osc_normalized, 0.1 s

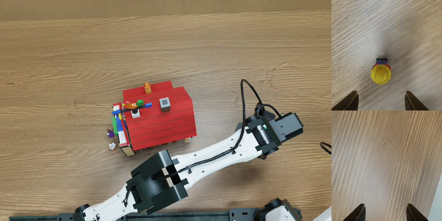R 99 -450 173, 13 -40 -91, -95 -32 1, 35. L 224 -214 93, 24 -14 -96, -48 -88 1, 38. Camera 34 36 906, 34 -1 -94, -3 -100 0

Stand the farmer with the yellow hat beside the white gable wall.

[0.000, 0.000, 0.000, 0.000, 0.000, 0.000, 0.23, 0.000, -0.001, -0.004, 0.000, 0.000, 0.000, 0.15]
